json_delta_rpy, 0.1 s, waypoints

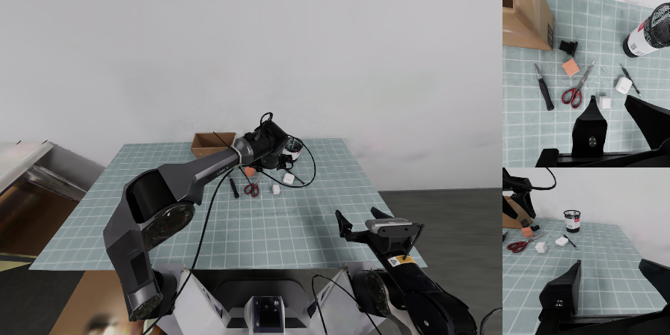R 175 -287 125, 93 1 -37, 5 -100 8, 100. L 351 -34 128, 30 -7 -95, 7 -99 10, 52. Camera 19 30 564, 61 1 -79, 0 -100 -2

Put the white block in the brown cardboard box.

{"right": {"position": {"x": 0.0, "y": 0.0, "z": 0.1}}, "left": {"position": {"x": -32.2, "y": -21.3, "z": -29.9}, "rotation": {"roll": 4.2, "pitch": -1.6, "yaw": 0.4}, "grip": 0.53}}
